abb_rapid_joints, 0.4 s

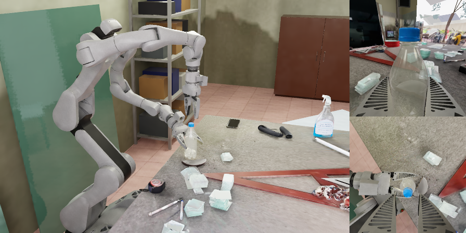R joints 60 8 -112 -61 138 -79 -17, 429 101 254, -1 0 -100, 86 -51 -1, 58. L joints 82 16 0 -106 -5 -4 -34, 448 81 88, 74 -62 -26, -64 -76 0, 94. Camera 970 -1670 916, -32 88 -34, 94 34 0
T_ROB_R: MoveAbsJ [60.2,8.2,-111.7,-61.2,137.7,-79.3,-17.3], vmax, fine, tool0;
T_ROB_R: g_MoveTo 57.8;
T_ROB_L: MoveAbsJ [82.0,15.5,-0.3,-106.3,-5.1,-3.9,-34.2], vmax, fine, tool0;
T_ROB_L: g_MoveTo 94.2;

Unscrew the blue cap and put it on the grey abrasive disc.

T_ROB_R: MoveAbsJ [60.0,8.1,-112.4,-61.9,137.8,-78.4,-17.6], vmax, fine, tool0;
T_ROB_L: g_MoveTo 87.0;
